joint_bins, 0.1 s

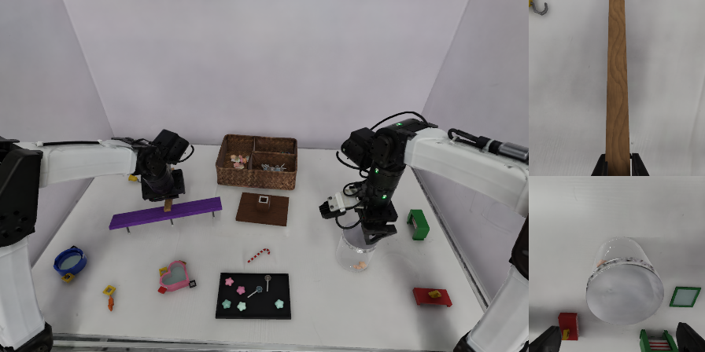R joints 30 99 86 -76 2 -62, 278 -245 156, 4 -2 -100, 100 4 4, 85. L joints -26 109 79 -37 -17 -38, 419 250 95, 46 10 -88, 25 -97 2, 16. Camera -163 -11 691, 75 0 -67, 2 -100 2

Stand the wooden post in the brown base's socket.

136 120 120 136 135 134 208 126 127 134 117 137 124 0
